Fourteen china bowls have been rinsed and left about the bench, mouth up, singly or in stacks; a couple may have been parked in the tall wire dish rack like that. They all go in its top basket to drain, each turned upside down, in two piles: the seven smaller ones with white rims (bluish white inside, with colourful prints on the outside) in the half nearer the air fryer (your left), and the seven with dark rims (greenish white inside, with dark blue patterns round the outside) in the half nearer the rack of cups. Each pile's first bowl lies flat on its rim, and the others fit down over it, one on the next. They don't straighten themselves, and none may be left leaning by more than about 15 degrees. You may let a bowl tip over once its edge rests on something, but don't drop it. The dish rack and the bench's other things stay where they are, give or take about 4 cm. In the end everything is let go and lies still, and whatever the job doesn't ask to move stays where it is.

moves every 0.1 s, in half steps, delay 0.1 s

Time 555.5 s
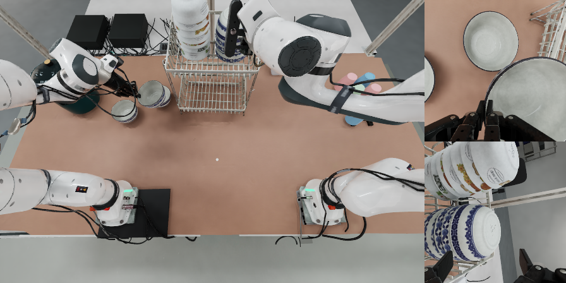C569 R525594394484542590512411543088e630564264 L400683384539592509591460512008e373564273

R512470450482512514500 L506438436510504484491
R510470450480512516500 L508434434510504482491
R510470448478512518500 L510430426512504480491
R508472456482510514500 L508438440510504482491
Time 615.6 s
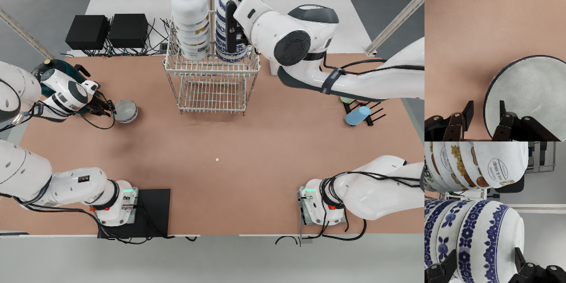C569 R524597410480535591493406534077e626565276 L344720380515599506592483536039e363571298

hold
R498500500502500500514 L500500502498500500460
R498500500502500500512 L498500500498500500460
R498500500502500500512 L498500502500500500462
R498502500500500502509 L498500504500500500479
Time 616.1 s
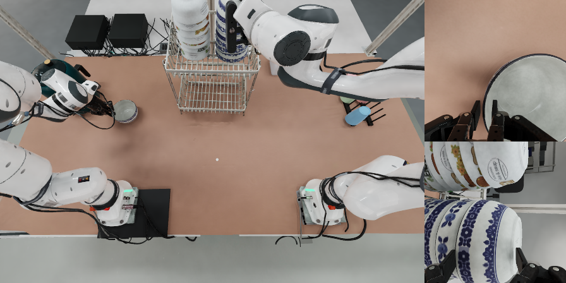C569 R524596410480535592492406534085e626565276 L344720380516599506592483536013e363571298

R498504500 L498500504500500500495
R496508500 L498500504500500500495
R496510500 L498500504500500500495
R496510500 L498500504
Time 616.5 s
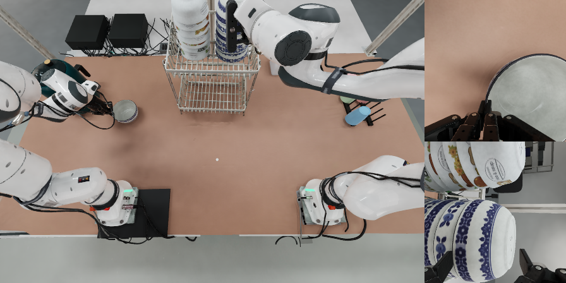C569 R524596410480534592493406533089e626565275 L344720380516599506592483536005e363571298

R496510502 L498500504
R498510502 L498500504
R498510502 L498500504
R498508496 L498488504
R500506492 L498478504
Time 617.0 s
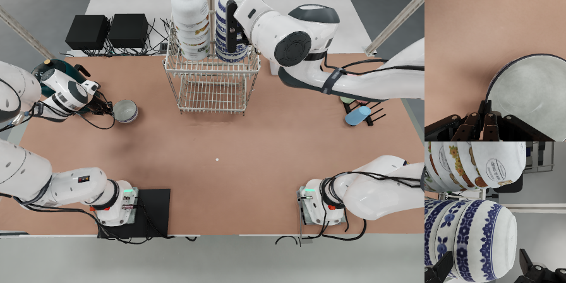C569 R524596410480534592493406534089e626565275 L344720380516599506592483536005e363571298

R502496482 L500454502
R504488472 L502432500
R510466462 L518406492502502496495
R516446450 L532388484504502494495
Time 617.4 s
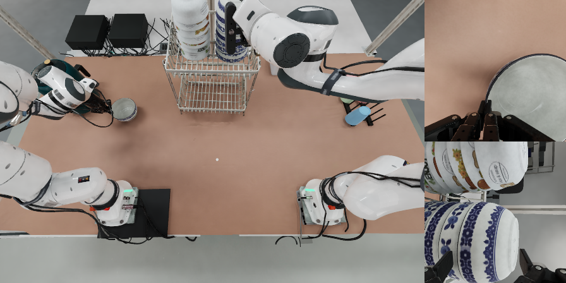C569 R522596409479534592493406534089e627565274 L344714381517598506592482535005e364569294

R522426438496504502500 L560380472508504486495
R526416430492506504500 L580378462512504482495
R526428430488508506500 L590396456514504478495
R522444436484510510500 L592412454514506478495
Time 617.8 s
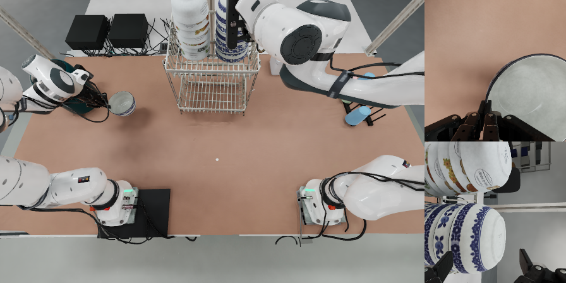C569 R524585402481534592498406535089e630564270 L353697379526596508591473532005e367565281

R518460444482510510500 L586426456514508478495
R512478458484506508500 L564448464512506484495
R508482460482508510500 L560450468512504484495
R508484460480510514500 L562448470512504484495
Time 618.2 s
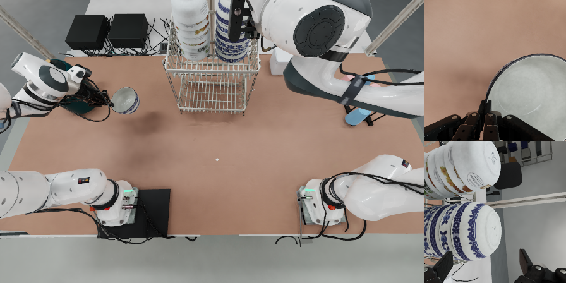C569 R526581395483539591506409540089e632564266 L364689375534593512589464528005e370563270

R508482454478512516500 L570440470514506480495
R506482460482508514500 L558448474512504484495
R506482456480510516500 L560444472514504484495
R506482454478512520500 L562442470514504482495
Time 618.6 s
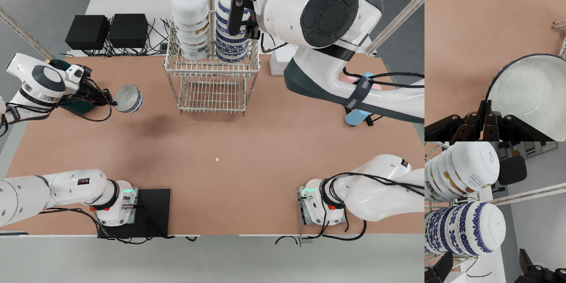C569 R527579390485545588516413547089e633564264 L373681372543589515586455523005e372563261

R506482450476514524500 L570436468514506480495
R504482456480510520500 L556446474512504484495
R504482454480510520500 L558444474512504484495
R504484452478512520500 L562442474514502482495
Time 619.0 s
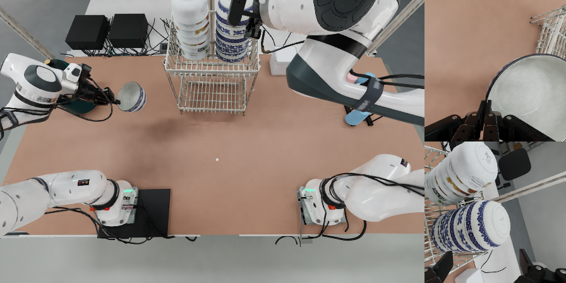C569 R527577386486550585526419552089e634564263 L382674369550585516583447519005e372564253

R504484448476514522500 L570438472514504478495
R502486454480510518500 L556448474512502482495
R502484454478510520500 L556446474514502482495
R502486452478512522500 L560442474514502482495
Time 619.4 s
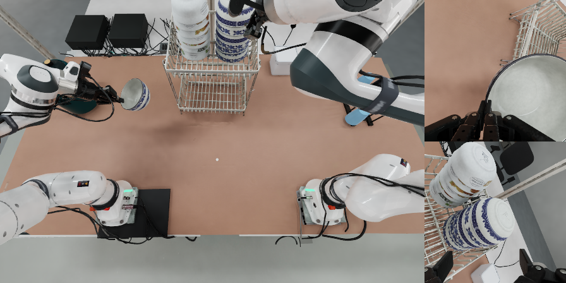C569 R528575381487556582537426556089e635564262 L391666367558579518578439514005e372565245

R504484446474512524500 L568436472514504480495
R500484452480510520500 L554448476512502484495
R500484450478508520500 L556446476512502482495
R500484448478510522500 L560444476514502480495
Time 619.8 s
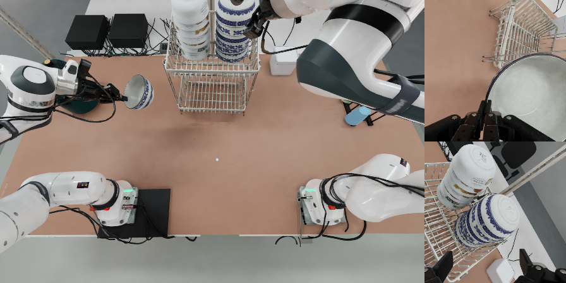C569 R529573375487562577550437559089e635564261 L401658363566573520573432509005e372568237

R502484444474512524500 L568438474514502478495
R500486452478508518500 L554450478512500482495
R500484450478508520500 L558452480512500482495
R500484446476510522500 L564452482512500480495
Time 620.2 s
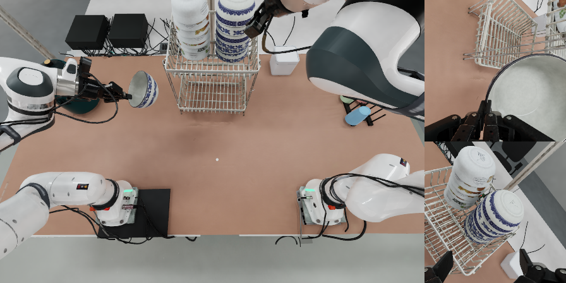C569 R530571370486567573560447560089e636564261 L410650360572566521567425503005e370570232

R500484442474512524500 L576448482512502478495
R500486450480508520500 L560460486510502484495
R498484448480508520500 L564462488510500486495
R498484444478508522500 L568464492512500484495e498512476
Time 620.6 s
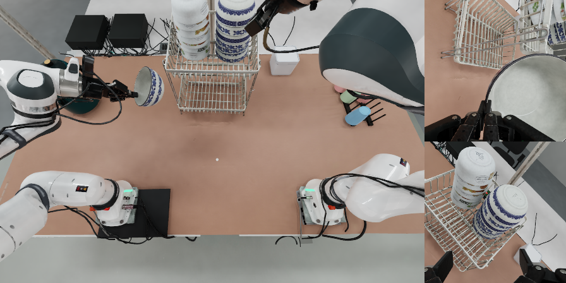C569 R530569365484571568569458559089e636564260 L421644358579558521559420498005e368572228

R498484440474510524500 L578462494512500482495
R498484448478506520500 L560472498510498486495
R500484448478506520500 L560474500510498488495
R498484444476508522500 L564472502512496486495
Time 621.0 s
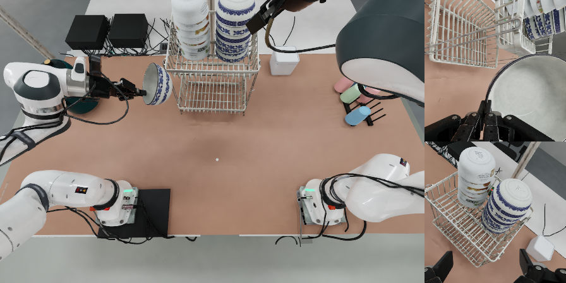C569 R531568361482575563576469558089e637564259 L431639357584551520553415494005e367572228

R500482440474510524500 L576466504512498484495
R500484448478506520500 L560476504510496488495
R500482446480506522500 L562476504510496488495
R500482444478508522500 L566474508510496486495
